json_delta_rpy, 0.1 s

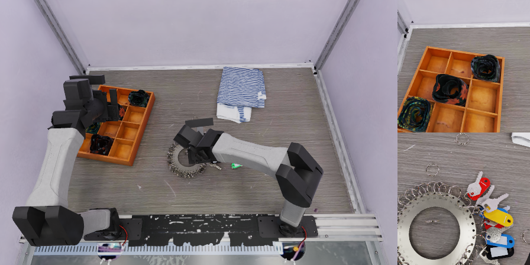R 232 -12 82, 50 7 -86, 11 -99 -2, 45. L 344 310 228, 75 1 -66, 0 -100 -2, 74. Camera -147 -22 946, 49 2 -87, -1 -100 -3

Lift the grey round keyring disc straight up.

{"right": {"grip": 0.62}}
